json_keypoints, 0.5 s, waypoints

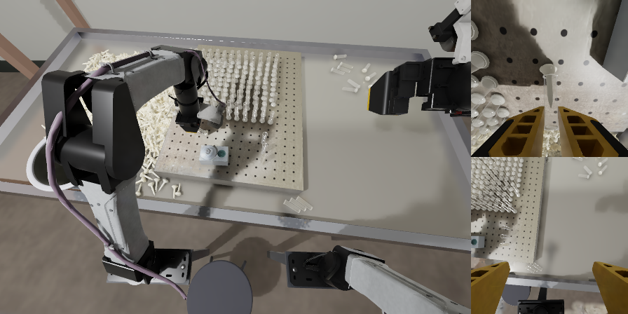R 275 -279 367, 50 -1 -86, -1 -100 0, 94. L 408 155 98, 0 9 -100, -100 7 1, 13. Camera 54 2 608, 43 2 -90, 2 -100 -1
{"right": {"points": [214.9, -278.1, 470.2, 276.2, -221.8, 366.6, 274.5, -335.8, 366.5]}, "left": {"points": [408.3, 144.6, 217.6, 392.0, 156.2, 98.2, 424.6, 154.0, 98.0]}}

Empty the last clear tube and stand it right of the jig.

{"right": {"points": [214.8, -278.0, 470.4, 276.4, -221.7, 367.0, 274.5, -335.7, 366.7]}, "left": {"points": [402.3, 193.9, 200.3, 385.9, 157.6, 86.2, 414.6, 156.3, 86.1]}}
